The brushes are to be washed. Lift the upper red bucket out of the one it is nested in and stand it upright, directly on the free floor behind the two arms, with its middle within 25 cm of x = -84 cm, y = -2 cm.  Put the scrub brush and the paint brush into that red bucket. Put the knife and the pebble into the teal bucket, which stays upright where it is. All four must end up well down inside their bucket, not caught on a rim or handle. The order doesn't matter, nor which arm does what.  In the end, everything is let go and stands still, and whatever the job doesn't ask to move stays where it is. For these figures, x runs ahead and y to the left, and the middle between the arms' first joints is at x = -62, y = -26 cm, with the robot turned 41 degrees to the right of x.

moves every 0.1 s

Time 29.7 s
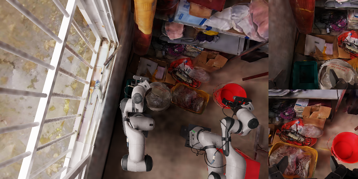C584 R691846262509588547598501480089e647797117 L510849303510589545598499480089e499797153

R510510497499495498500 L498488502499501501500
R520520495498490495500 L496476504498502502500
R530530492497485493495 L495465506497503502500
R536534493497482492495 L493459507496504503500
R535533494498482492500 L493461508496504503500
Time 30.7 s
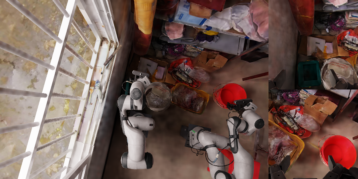C584 R710866256505590543598487516080e655792121 L507828306510590542597502475089e499790160

R535530496500481493500 L493460509494505504500
R535532496500481493500 L493459510494505504500
R535532496500480493500 L493459510495505503500
R536531497501481493500e534491513 L493459510495505503500
R538530496501481493494e536492514 L492459510495506503500
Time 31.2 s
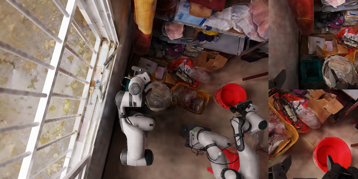C584 R722879253501590543591481538077e663788125 L505815309509592538595503470089e499784167

R539530496501481493494 L492459510495506504500
R539530495500481493500 L491459510495506504500
R540531494500481492500 L489459511494506504500
R541532493500481491500 L487459512494506504500
R541531493500481491500 L486460513494506504500
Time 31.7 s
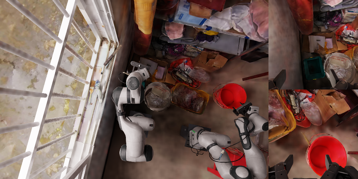C584 R734891249497590544578475557072e675787130 L502802311509594534594504465089e498779176

R541532492499481490494 L483462514494506504500
R542531491499481489494 L481463515494506505500
R540529492499482490500 L480466515494506505500
R540529492499481489500 L477468516494506505500
R541530492500481489500 L475469517494507504500
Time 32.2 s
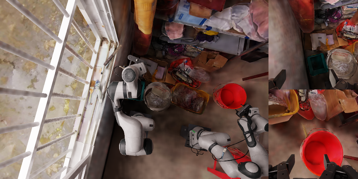C584 R745903244496591541560469574066e686787135 L496791315507596528591505459089e498774187

R539527494500482490500e534512508 L476472516494506504500
R539528494500482490494 L473475517494507504500
R540529495500482490494 L471477517494507505500
R538528497501482490500 L472479517494507505500
R537530499501483491500 L470482517494506504500
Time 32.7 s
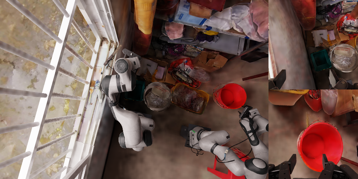C584 R756914240498593538541466585060e696790138 L487786320507597523588505453089e498771198

R536532501502483492500 L470484517494506504500
R536534502502483492500 L469486517495506504500
R535538503503483493495 L469488517495506504500
R534541504503484493495 L470489517495506504500
R533543505503485494500 L470490516495506503500
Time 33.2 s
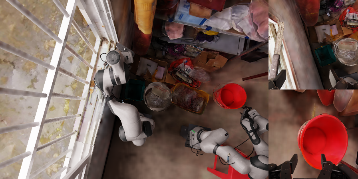C584 R767928236499594534518467592055e709798141 L474783326504598518585506447089e497769212

R530545506503487495500 L471490516495507503500
R528547507503488495500 L471491517495507502500
R527548507503489495500 L472491517495507501500
R525550507503491496500e534551499 L473492518495506501500
R523551507503492497500e531552499 L473493517496506502500
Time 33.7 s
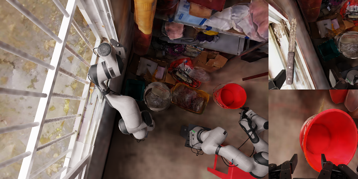C584 R774944235498595532504468595055e720809143 L463783330503599512581505442089e497770226

R521549508504494497500 L475494517496505502500
R518539508504495498500 L481494513497504502500
R516534508504497497500 L485494510497504501500
R515529508503498497500 L489494508498504501500
R514526507503498497500 L490494506498503501500
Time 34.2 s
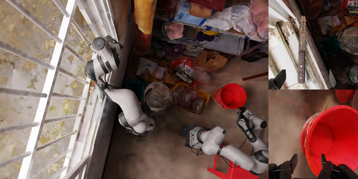C584 R776957235497594533499467594055e726820143 L456784334502600509579504439089e496773237

R513523506503499497500 L492495505499503501500
R513519506503499497500 L493495504
R513517505503499497500 L495495504
R512515505502499498500 L496495503
R512512505502499498500 L497495502
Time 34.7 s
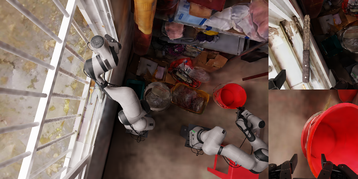C584 R776962236497594533498467594055e728825144 L453784336501600508578504438089e496774241

R512511505502499497500 L497497502499502500500
R511512505502499497500 L496500502
R511511504502499497500 L497500502
R510509505503500497500 L498499501
R511507505503500498500 L499497501
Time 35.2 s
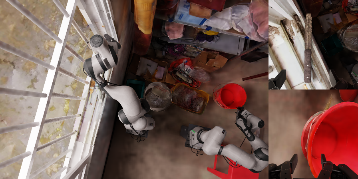C584 R777965236497594533497467594055e729827145 L452785336501600507578504437089e495775242

R510505504503500498500 L500496500
R511504504502500498500 L500496500
R510503504502500497500 L501496500
R510503504502500497500 L501496500
R509503504502500497500e502509498 L501496500e498504508
R509503503502500498500e502509498 L501496500e498504508
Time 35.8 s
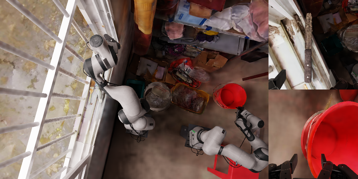C584 R777966236497594533497466594055e730827145 L452785336501600507578504437089e495775242

R509503503 L501496501
R510503503 L503496501
R509503503 L503496501
R509503503 L503496501
R509503503 L503495501
R509502503 L503495501
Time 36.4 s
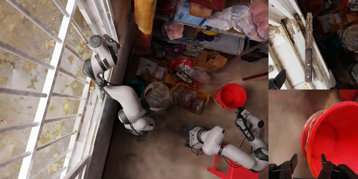C584 R777966236497594534497466594055e730828145 L451785336502600507578503437089e495775243

R509502503 L503495501
R508502503 L504496501
R506502503 L504496501
R506501503 L503496500
R505501503 L502497500
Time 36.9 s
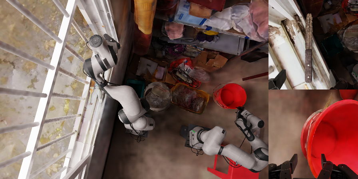C584 R778966236497594534497466594055e730828145 L451784337501600508578504437089e495775243

R506501503 L502497500
R505501503 L502497499
R506501503 L502497499
R506501503 L502497499
R506501503 L502498499
R505501503 L502498500
R505501503 L502498500
R505501503 L502498500
R504500502 L502498499
R504500502 L502497499
R504500502 L502497499
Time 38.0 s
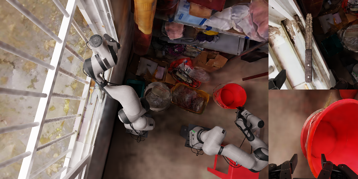C584 R778966236497594534497466594055e730829145 L452784337502600508577504437089e495775243

R504500502 L502498500
R504500502 L502498500
R503500502 L502499500
R502500502 L502499500
L501499499
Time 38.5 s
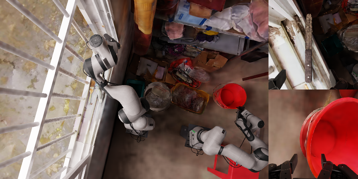C584 R779966237498594535497465594055e730829145 L452784337502600508577504437089e495775243

L501498499
L501498499
L502498499
L502499499
L502499500
R500509502 L498508499499501500462e501498496
R499519505 L494517498499500500462
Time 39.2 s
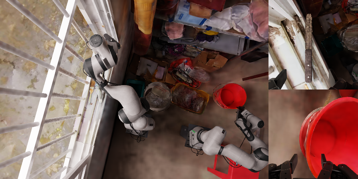C584 R779967237498594535497465593055e730830145 L452785337502600507577503437082e495775243

R499528508 L493527498499500500464
R499534511 L493535498500500500474
R500536514 L497535496500501500484
R502535515 L501533493500501500494
R504533515 L504527492
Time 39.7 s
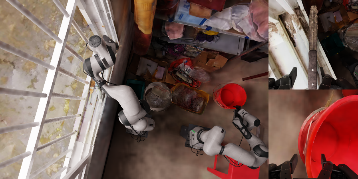C584 R778977240498593536495464593055e733837148 L448794338502600506578502437051e496774240

R505530513 L505522492
R505525511 L506516493
R506521509 L506512493
R506513506e503513507 L506508494
R506507503e502508504 L505505495
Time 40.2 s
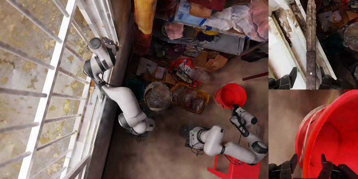C584 R777986244497593536495464593055e736845153 L449800337503600505577501436051e496772236

R506503501 L505503495
R505500500 L504502496
R505499500499502500460 L504502496502499502460
R504499500499502500460 L503502496501499502460
R503499501499502500460 L503502496501499502460
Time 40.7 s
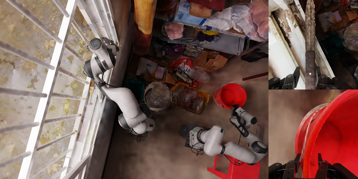C584 R778987244498593536495464593035e736847153 L449800337503600506577501436034e496772235

R503499501499502500460 L503502496501499502461
R503499501499502500470 L503502496501499502471
R503498501499502500480 L503502496501499502478
R503498501499502500489 L503502497501499502478
R503497502499502500494 L503502497501499502478
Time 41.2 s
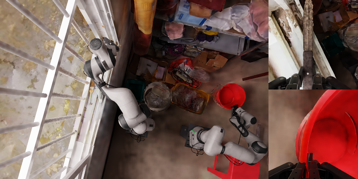C584 R778987243498593536495464593005e736847153 L449800337503600506577502436022e496772234

R504496502499502500494 L504502496
R504496502499502500494 L503502497
R503496502 L502503497
R503496502 L502503497
R503496502 L502502498
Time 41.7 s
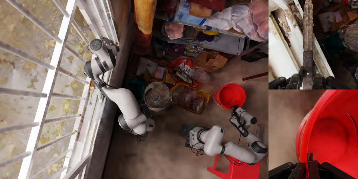C584 R778987243498593536496464593005e736847153 L449800337503600506577502436022e496772233

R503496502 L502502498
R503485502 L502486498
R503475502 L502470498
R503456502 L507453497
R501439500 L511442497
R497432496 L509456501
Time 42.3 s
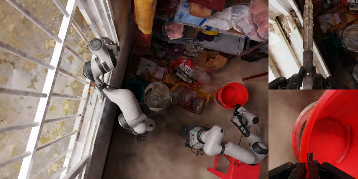C584 R781979246500593537496463593005e735842152 L452788334503600508577503436022e496772236

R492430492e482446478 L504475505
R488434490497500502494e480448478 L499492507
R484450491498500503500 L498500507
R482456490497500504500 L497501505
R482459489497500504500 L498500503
